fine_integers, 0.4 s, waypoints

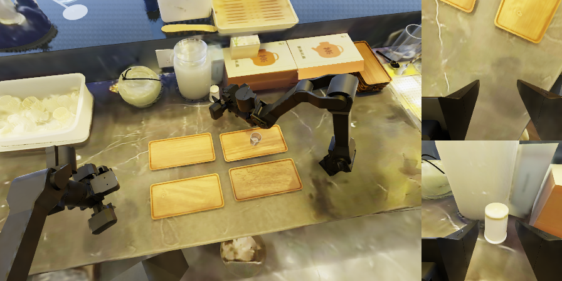R 461 -191 54, 94 13 -31, 14 -99 0, 52. L 263 320 106, 0 -14 -99, -100 -3 0, 56. Camera 23 105 732, 37 -21 -91, -51 -86 0
46051,-19129,5414,-24713,-1815,-17966,5176,26322,32026,10585,21846,-21126,1466,5567

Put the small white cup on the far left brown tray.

48140,-18911,4762,-24723,-1687,-18023,4698,26318,32073,10544,21864,-21094,1443,5582
